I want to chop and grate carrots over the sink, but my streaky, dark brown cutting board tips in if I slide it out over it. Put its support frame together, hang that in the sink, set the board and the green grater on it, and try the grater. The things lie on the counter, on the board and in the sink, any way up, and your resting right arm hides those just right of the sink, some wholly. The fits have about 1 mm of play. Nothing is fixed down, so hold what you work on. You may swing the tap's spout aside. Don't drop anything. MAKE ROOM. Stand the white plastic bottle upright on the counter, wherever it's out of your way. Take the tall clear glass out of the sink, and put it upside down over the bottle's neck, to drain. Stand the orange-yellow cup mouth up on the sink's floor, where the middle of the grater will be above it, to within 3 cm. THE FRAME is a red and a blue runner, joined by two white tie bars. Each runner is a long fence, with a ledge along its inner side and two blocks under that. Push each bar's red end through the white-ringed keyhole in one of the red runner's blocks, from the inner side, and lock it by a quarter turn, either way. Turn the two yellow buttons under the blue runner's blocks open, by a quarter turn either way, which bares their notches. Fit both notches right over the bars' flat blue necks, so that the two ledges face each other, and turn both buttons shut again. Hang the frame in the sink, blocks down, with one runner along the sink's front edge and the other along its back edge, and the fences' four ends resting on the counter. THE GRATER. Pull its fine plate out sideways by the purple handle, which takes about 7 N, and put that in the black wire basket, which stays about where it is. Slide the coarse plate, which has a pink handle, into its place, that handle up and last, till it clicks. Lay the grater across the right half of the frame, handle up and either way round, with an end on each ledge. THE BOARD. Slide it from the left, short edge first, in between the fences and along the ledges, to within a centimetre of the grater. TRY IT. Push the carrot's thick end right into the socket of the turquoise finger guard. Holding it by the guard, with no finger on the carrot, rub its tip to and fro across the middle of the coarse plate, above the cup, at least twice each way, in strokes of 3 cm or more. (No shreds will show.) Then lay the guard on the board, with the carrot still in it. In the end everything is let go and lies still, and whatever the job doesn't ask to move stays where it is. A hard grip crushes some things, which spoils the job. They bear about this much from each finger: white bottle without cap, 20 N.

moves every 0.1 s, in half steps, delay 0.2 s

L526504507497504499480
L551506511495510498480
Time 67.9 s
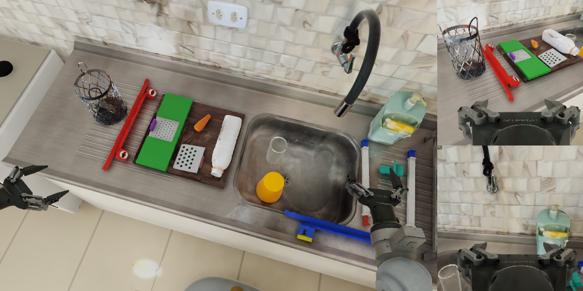C566 R598688318510521597600500490102e623700168 L388695315553562558574500433102e379659186

L573508518495512498485e488470515
L574508520497508499495e488466511
L574514515497506499500
L575512517
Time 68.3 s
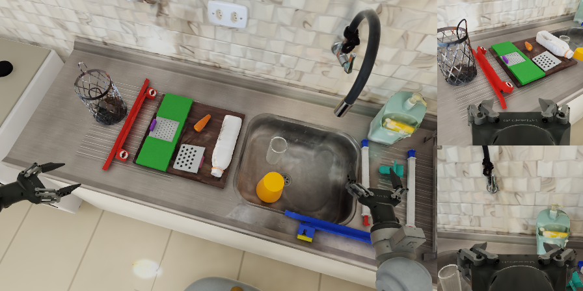C566 R598688318510521597600500490102e623700168 L398696318556562554571498430083e377657189

L575508522
L577506521499504498500e491484518
L577506521500502496500e491480514
L573512518501498497500
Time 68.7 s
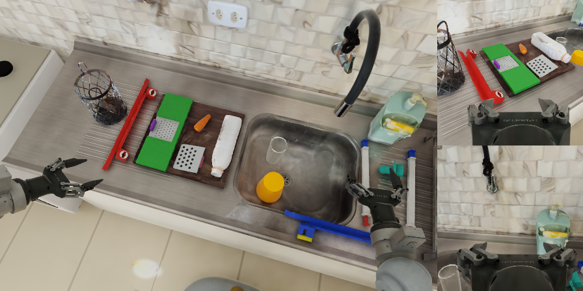C566 R598688318510521597600500490102e623700168 L412698322557562553570496429083e376656191

L575512517499496498500
L579508517501496497500
L579506517504494498500e495484512
L577508514504494498500e491474514
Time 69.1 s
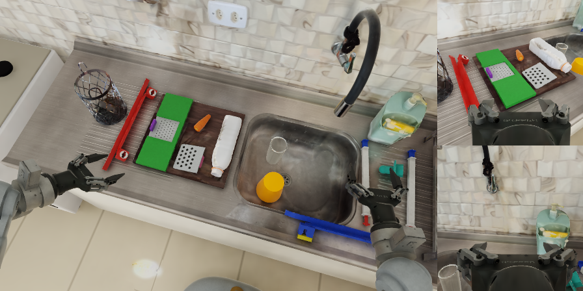C566 R598688318510521597600500490102e623700168 L426700327557561555572495431083e375654193

L577512509502494499500
L578514511500492500500
L580512510500492500500
L583510508502490499500e489476535
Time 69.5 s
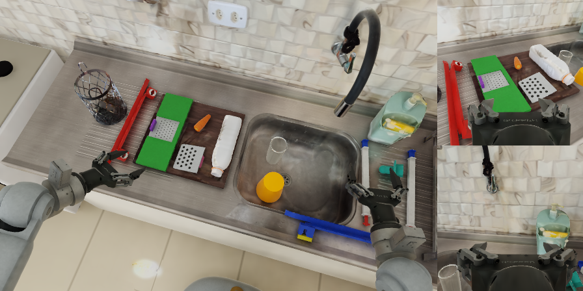C566 R598688318510521597600500490102e623700168 L439702331553559560577496436083e374652196

L581512507501488497500e487464543
L581516503500490500500
L577514505498490501500
L582512504498490501500
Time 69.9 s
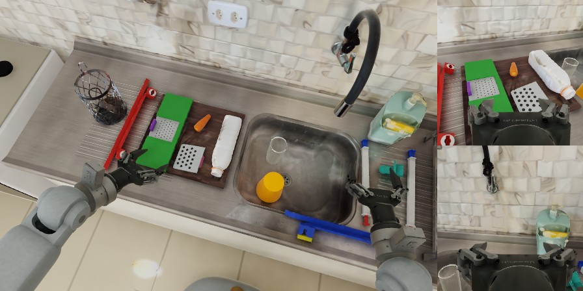C566 R598688318510521597600500490102e623700168 L453704334547559566583496444083e373649204

L579508508498490501500e495472593
L580510505496490502500e502462610
L576510507496488505500
L578512506494488506500
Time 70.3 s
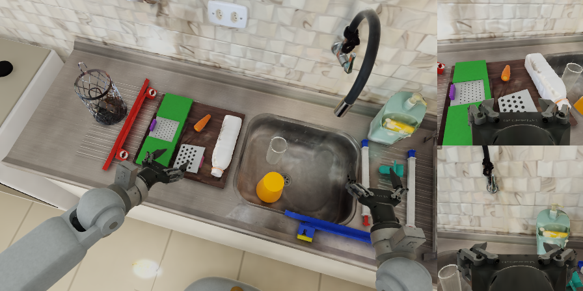C566 R598688318510521597600500490102e623700168 L466706336541559569587495452083e371646217

L576508507494488506500
L573504509492488506500
L565504507492490506500
L547498511497494504500
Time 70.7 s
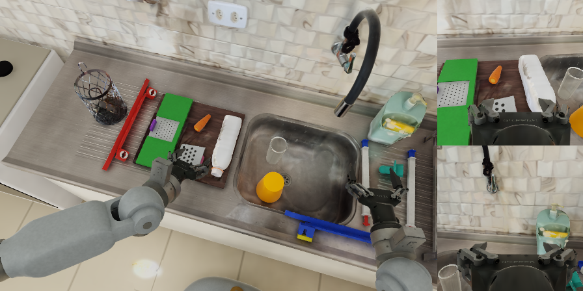C566 R598688318510521597600500490102e623700168 L482709338531565570593497463083e377637247

L534500509496494502500
L529504507495494503500
L531500506496496505500
L522500507497496504500
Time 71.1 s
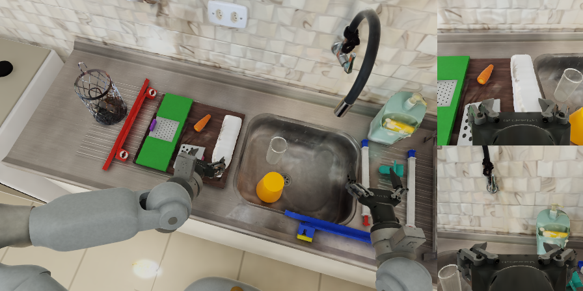C566 R598688318510521597600500490102e623700168 L491709339525568569595498468083e387631265

L519498506498496501500
L514502504496496502500
L514500504
L514500504498498501500
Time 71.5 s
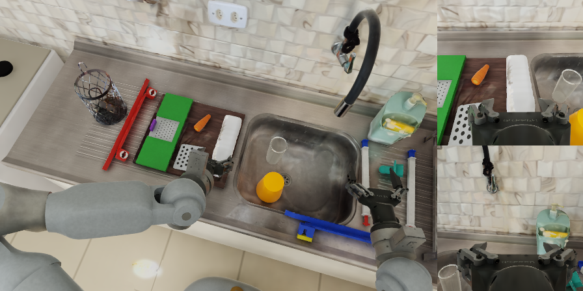C566 R598688318510521597600500490102e623700168 L495710339521571567596499471083e393628273

L513500502
L514500504498498501500
L506500503
L504498503
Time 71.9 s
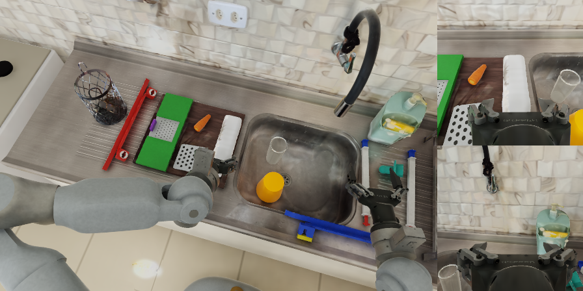C566 R598688318510521597600500490102e623700168 L498710340520572566596499472083e396627276

hold
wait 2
L505518513
L507534521500498500500
L502542521
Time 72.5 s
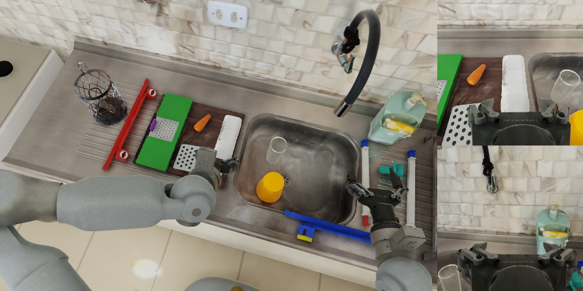C566 R598688318510521597600500490102e623700168 L499710340520572566596499472083e398627278

L499526512
L500520509501498502500
L503520510
L502524508
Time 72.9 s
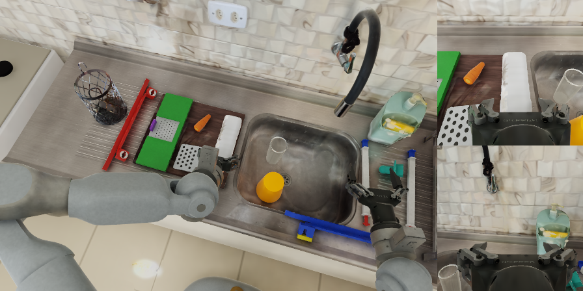C566 R598688318510521597600500490102e623700168 L499716344519572566596500473083e400628280

L499518507
L501514506
L501514506
L501514506500498500500
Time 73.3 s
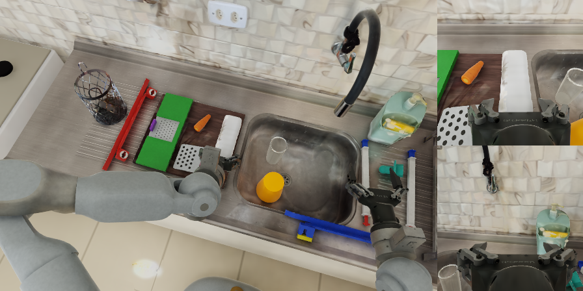C566 R598688318510521597600500490102e623700168 L500719345518572567596500474083e403629282

L500514504
L500512504
L499508503
L500504500
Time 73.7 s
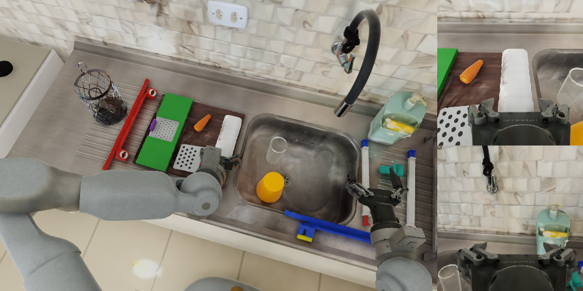C566 R598688318510521597600500490102e623700168 L500721347518572567597500475083e404630283

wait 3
L500502500500500500494
L500500500500500500494
L500500500500500500488
L500500500500500500488
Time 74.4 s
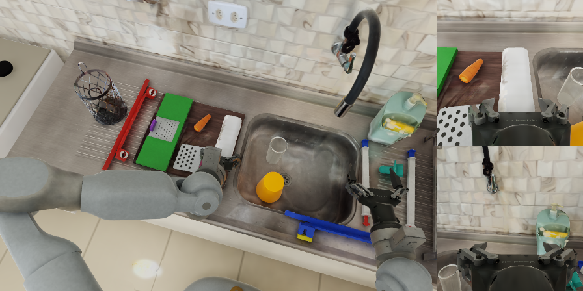C566 R598688318510521597600500490102e623700168 L500722347518572567597500475081e404630284

L500500500500500500488
L500500500500500500488
L500500500500500500488
L500500500500500500488
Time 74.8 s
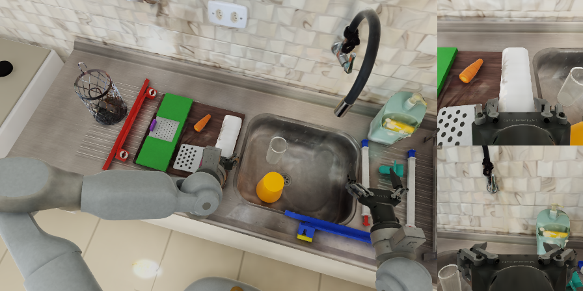C566 R598688318510521597600500490102e623700168 L500722347518572567597500475067e404630284

L500500500500500500488
L500500500500500500488
L500500500500500500488
L500500500500500500488
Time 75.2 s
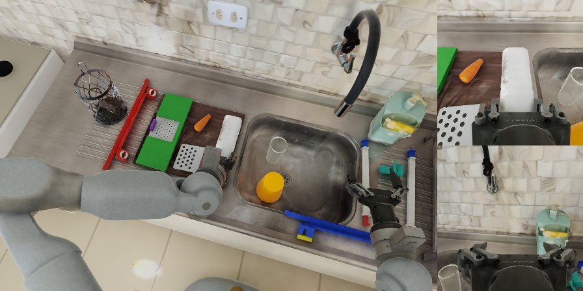C566 R598688318510521597600500490102e623700168 L500722347518572567597500475054e404630284

L500500500500500500488
L500500500500500500494
L500500500500500500494
L500500500500500500494
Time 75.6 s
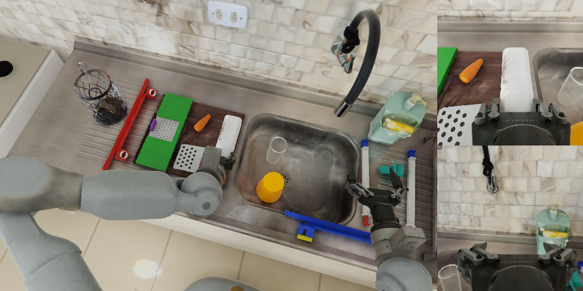C566 R598688318510521597600500490102e623700168 L500722347518572567597500475052e404630284

L500500500500500500504
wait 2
R500500500500500500482 L498476505498504501500
R500500500500500500482 L496452509499508503500
R500500500500500500486e534466500 L488448529502520508500
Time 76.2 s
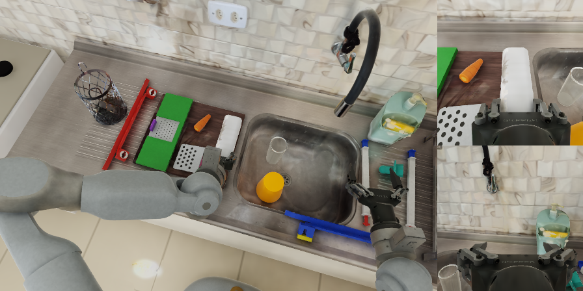C566 R598688318510521597600500490100e624700168 L500722347518572567597500474052e404630283

Re544456502 L485462540502532512500
L468474551501532515500
L465480550502532517500
Re535460502 L463480549502530517500
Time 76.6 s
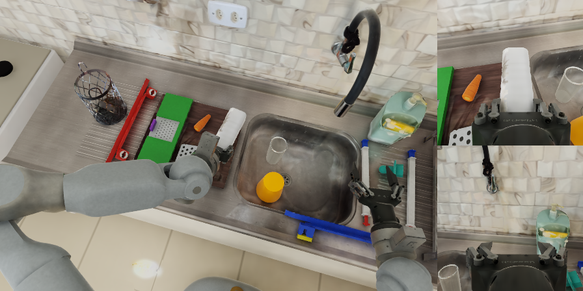C566 R598688318510521597600500490084e627696168 L500714351524574563591506459052e399627279

Re542450503 L460478548503530519500
L453470548506530520500
L446466544506530520500e492460481
L441462538504526520500e495450478
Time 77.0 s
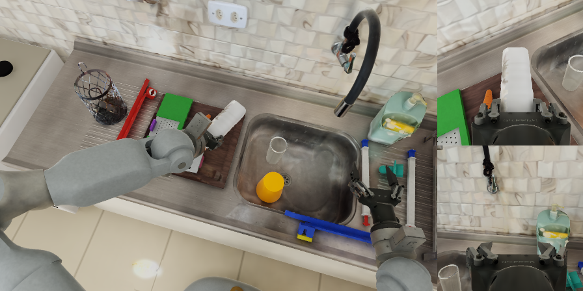C566 R598688318510521597600500490084e631691169 L494710360530577557574519436052e395624274

Re530462505 L435458535505524522500
Re531460504 L454468524503516514500
L450470517503510514500
L440468511505514518500e496456475
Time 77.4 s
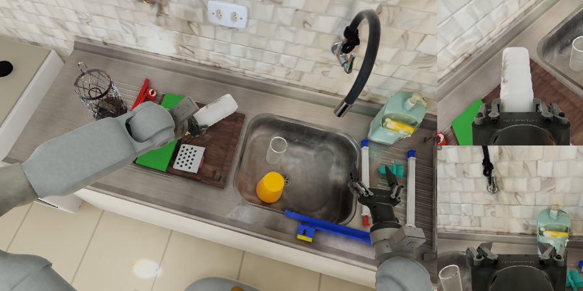C566 R598688318510521597600500490084e634689169 L484702367530579553556531423052e393616269

L435458514506516520500e496452471
R496504502e515480508 L432462509505512518500
R493504504497500504500e515482512 L431466502503510519500
R491506505 L431468498503508519500e496458466
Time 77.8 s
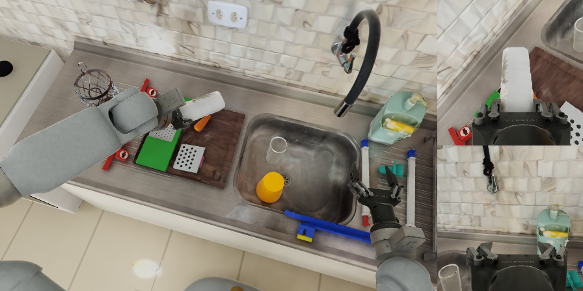C566 R598688318510521597600500490084e635687170 L472696369525581552543539419052e392609265

R496502505 L453476500502504512500e506454477
R490510507497500504500 L451480497502504512500
R485512510495500507500e504500520 L438484490499506516500
R481514510495498507500e507498526 L430478487500504518500e506452465
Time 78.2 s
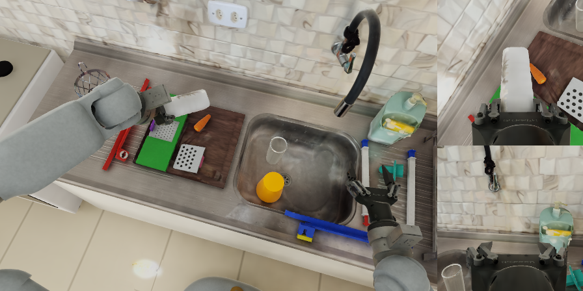C566 R596689318509523597600502490084e636686172 L461690369518583553533545417052e391602259

R489506508 L453484493502502512500e516446475
R483514511496498505500 L450488490500502513500
R474520516492498506500 L438496481496502518500
R469522519490498507500e502504542 L430492483498502522500e523448474
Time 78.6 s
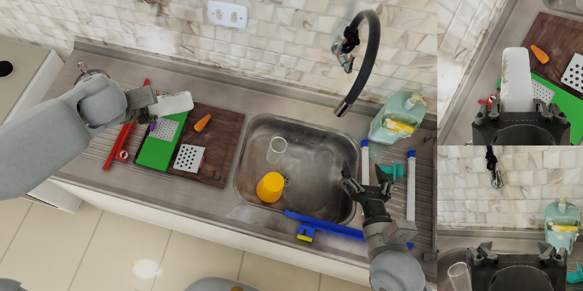C566 R593691320507526596599505492084e636687176 L449687367510585552526548416052e393594254

R478514514493498504500e512486532 L454492490499502514500e531446481
R481514515494496501500 L449498489497502515500
R477522517493496504500 L435502484496500518500
R471526518491496505500 L426502485495500521500e532458488
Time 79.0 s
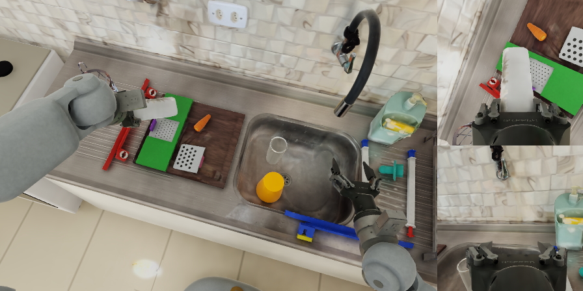C566 R587694323504531595599509493084e636688182 L439686364502586550519549415052e396587250

R480518513493498504500e510486531 L451500489496500514500e537458494
R480516513494498501500e515478533 L448502491496500514500
R481520515493498499500 L435508492494502519500
R471526518489496501500 L425508490493500522500e535474506
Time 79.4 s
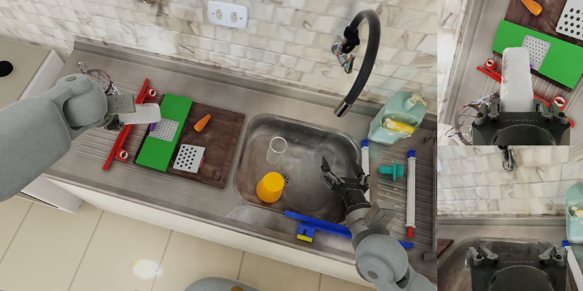C566 R581698326500536593599511496084e635690188 L425687361490588547512548413052e403579248

R480520513494496501500e507486530 L451504492494500514500e533476507
R482516514496496500500e514476531 L447506494494502514500
R481524515492496497500 L436510495491502518500
R474526518490496498500 L424512493491500521500
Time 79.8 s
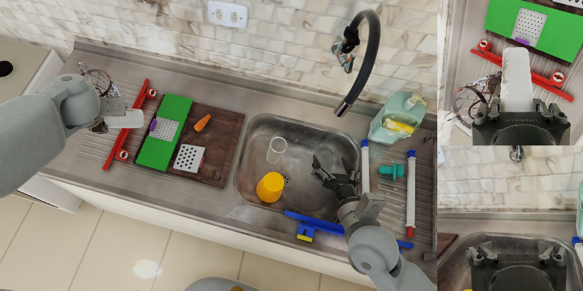C566 R576701328497540592599512498084e635689194 L414689359481588544506545411052e407575249

R480520513493498499500 L449506498494500514500
R484518513493498499500e510474536 L447508498494502514500
R478524514492496497500e513466543 L436508500491504518500
R479524520490496494500 L424510497488502520500e527500529
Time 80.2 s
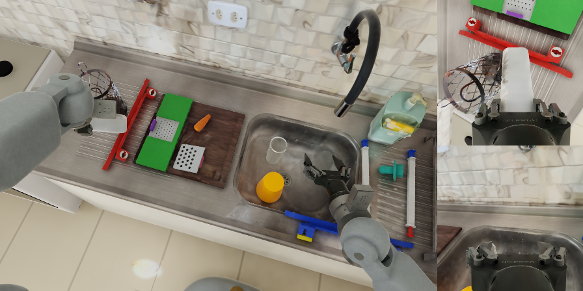C566 R572705331495545589599511500084e634689200 L402691358471587539500541409052e411574252

R484520513492498497500 L448506500491502514500
R482516514495498498500 L447504503494502514500
R481524515491498496500e504472541 L436506502491504518500
R473528517489496497500e505464552 L423508500488504520500
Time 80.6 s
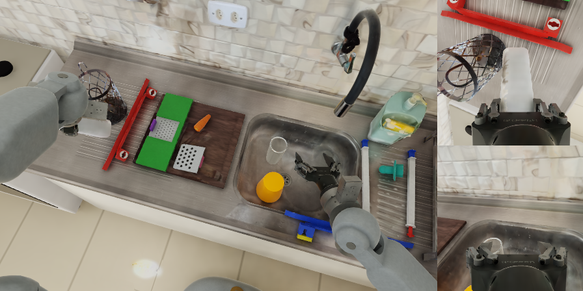C566 R566709334493551586600509503084e634686209 L389693357460585534492534406052e416574257

R488516515495498496500 L446504501491502514500
R487520514494500497500 L447502503492504515500
R481526515491498496500e495476546 L438502506491506518500
R474526518490496494500e495464555 L424506502488506520500e502522529
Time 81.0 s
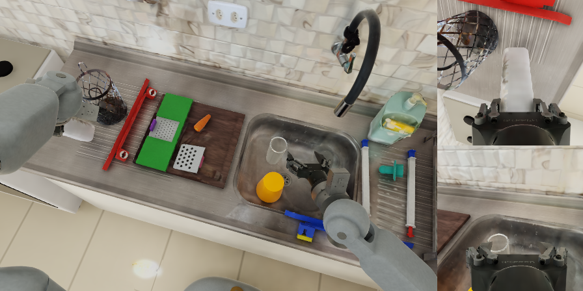C566 R561713336491555583600508505084e634682216 L378694357452583529487526404052e418575262

R491516516493500495500 L447502503491504514500e496518518
R488518515493500495500 L447506503493504513500
R485522515491498496500e492472540 L438506503491506516500
R482522514491498496500e495462541 L436508500489504517500
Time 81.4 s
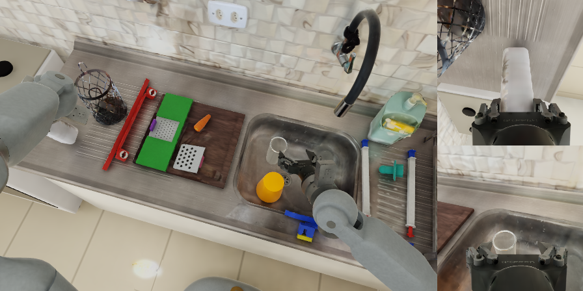C566 R556717339491560579600505507084e631678225 L365695358443578526479517404052e419579267

R494514514494500494500 L449506502491504514500
R499510507 L471502502497502506500
R498514505496502497500e500470521 L479508502498502505500
R497514508495502498500e501462527 L479516502497502506500
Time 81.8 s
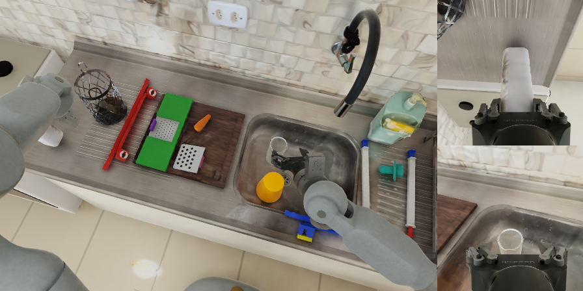C566 R552720341491564576600503509084e629675232 L355696358436573523475508404052e421582271

R498510510495500496500 L476520497496502505500
R500510509 L479514500497502504500
R501512506 L485510501497500504500
R503510505496502497500e502468517 L488510499
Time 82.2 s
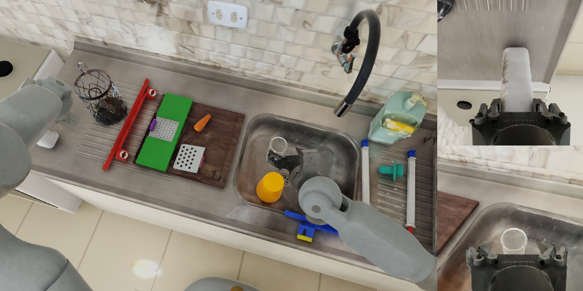C566 R550722343492566574600502509084e628671236 L351699358434571523473505404052e421584274

R505510504e503460519 L489508501499502503500
R506502506498500496500 L490508503497502504500
R505508504 L488510499
R504506503 L491508500e492508502
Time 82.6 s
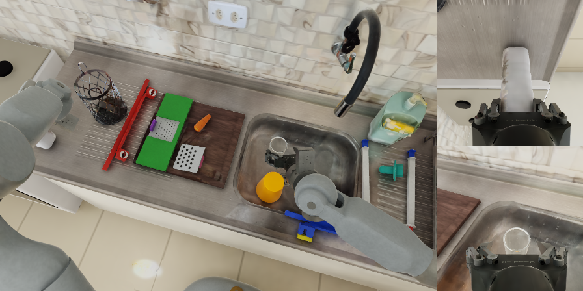C566 R548724343492568573600501510084e627667239 L348700358432570522472503404052e421586275

R505506502e502478508 L496504502
R509504500e505478504
R510500502
R510502502
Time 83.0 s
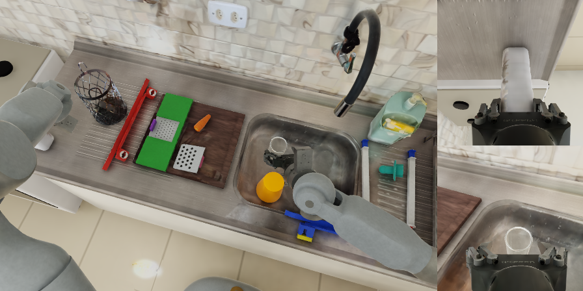C566 R547725344492568572599501510084e627665241 L346701358431570521472501404052e421588276

R510502502
R509502500
R506502499
hold
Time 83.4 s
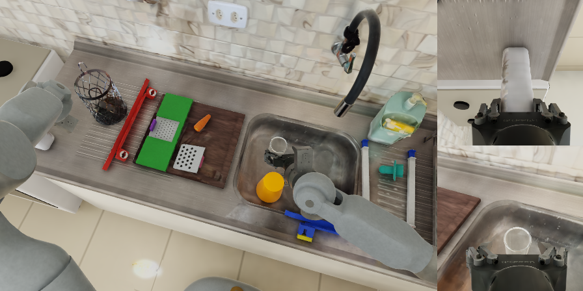C566 R548725344492568573600501510084e627664241 L346701358432570521472502404052e420588276

hold
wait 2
L500506500
L500510500
L500514500
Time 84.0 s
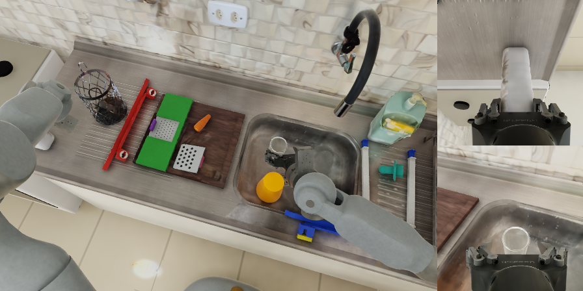C566 R548725344493568573600501509084e628663241 L346701358432570521472502404052e420588276

L502514499
L500500500
L500500500500500500500
hold
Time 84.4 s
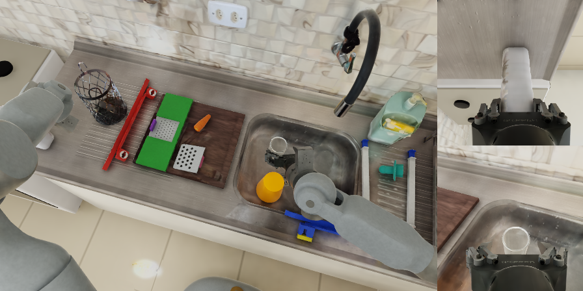C566 R548725344493568573600501509084e628663241 L346702359431569522472502404052e420588277

hold
L501504497500500500536
L501504497500500500536
L501502497500500500528
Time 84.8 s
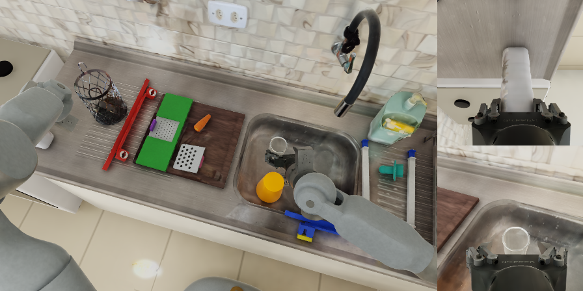C566 R548725344493568573600501509084e628663241 L346701359431569522472503404056e420588277

L499502498500500500510
hold
hold
hold
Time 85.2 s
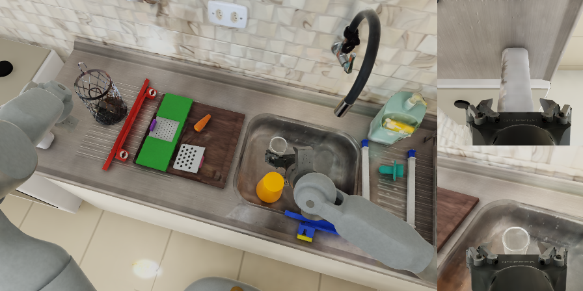C566 R548725344493568573600501509084e627663241 L346702359431569522472503404087e420588277

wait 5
R503520510
R505538518
R507548517
R502530508
R500522509e494492510
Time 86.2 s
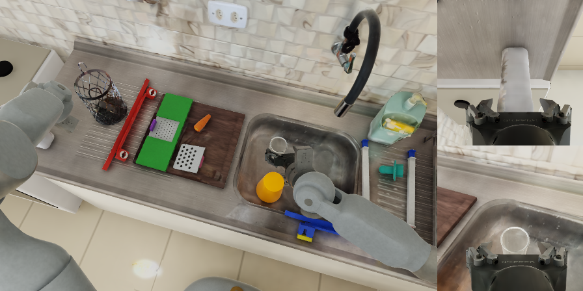C566 R549729346493568573600500510084e627664241 L346702359431569522472503404087e420588277

R497522511e491490514
R499520512
R498516510
R498514510
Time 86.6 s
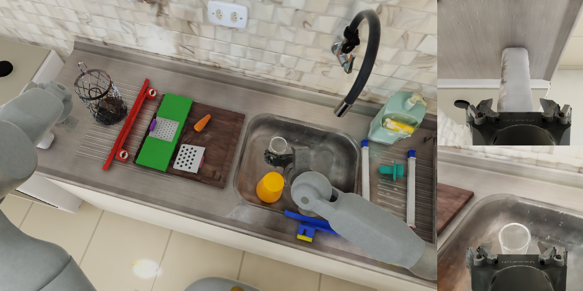C566 R549733348493568573600501509084e626664243 L346702359431569522472503404087e420588277

R499518507
R499518507
R497518506
R497512504
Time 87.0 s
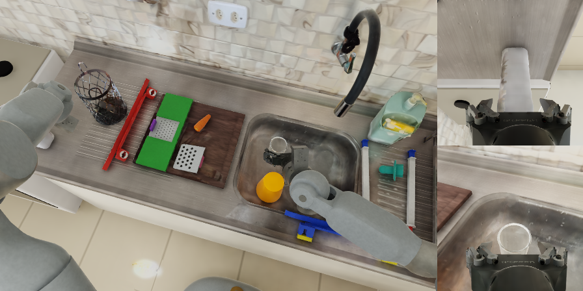C566 R549736350493568573600500509084e624665244 L346702359431569522472503404087e420588277

R498506501e498492505
Re498492505
hold
hold
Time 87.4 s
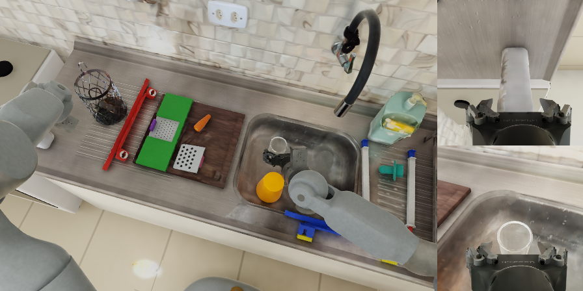C566 R549738350493569572600501509084e624665244 L346702359431569522472503404087e420588277

R498500501498500501460
R498500501498500501460
R499498503500500500460
R498498501500500500460
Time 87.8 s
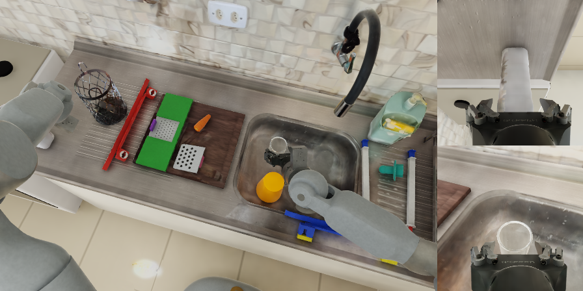C566 R549738350493569572600501509065e624664245 L346702359431569522472503404087e420588277

R500498500500500500460
R500498500500500500460
hold
hold
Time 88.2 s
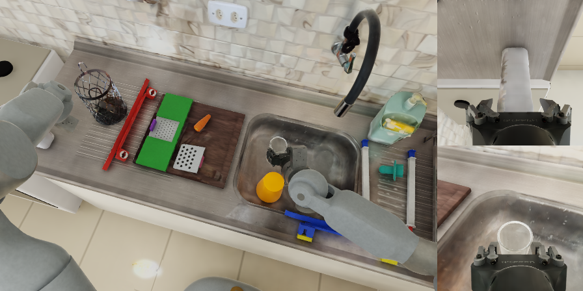C566 R549738350493569572600501509056e624664245 L346702359431569522472503404087e421588276

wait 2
L520480494
L540460490
L559452492499502494500
L566462488500502487500
L566466483498502483500
L541478492499502489500
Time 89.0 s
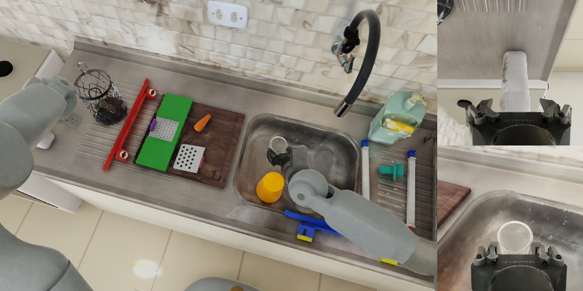C566 R549738350493569572600501509056e624664245 L354696357433571522472503404087e423582273

L545492495500504482500
L566504488499506469500
L546496494500504478500e466492461
L548500493499504476500e461498464
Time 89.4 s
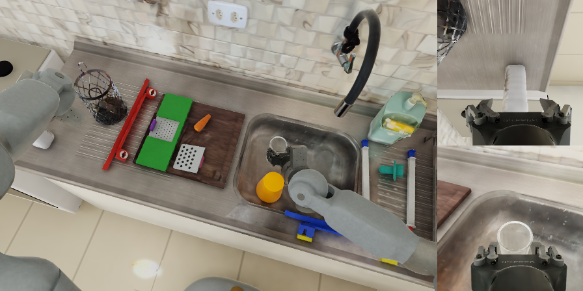C566 R549738350493569572600501509056e624664245 L363693354441578522471505404087e422577267

Re500490504 L565506491498506467500
R500492500e502486504 L575498492500506462500
R499482498 L576502489500506462500
R498470496 L574500490500506462500
